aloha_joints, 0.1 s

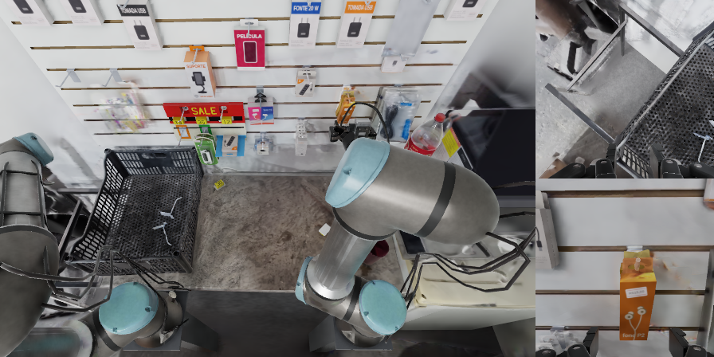R joints 66 -82 144 -221 -67 -189, 563 -297 453, 94 0 -33, 0 -100 1, 71. L joints 127 -98 115 -112 -90 -183, 271 678 421, 7 6 -100, 64 -77 0, 37. Camera -128 -32 1162, 55 0 -83, 0 -100 0
[2.220, -1.706, 2.003, -1.958, -1.563, -3.188, 0.42, 1.155, -1.433, 2.509, -3.854, -1.177, -3.292, 0.81]

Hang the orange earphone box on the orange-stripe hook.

[2.220, -1.706, 2.003, -1.958, -1.563, -3.188, 0.41, 1.147, -1.436, 2.505, -3.848, -1.170, -3.284, 0.81]
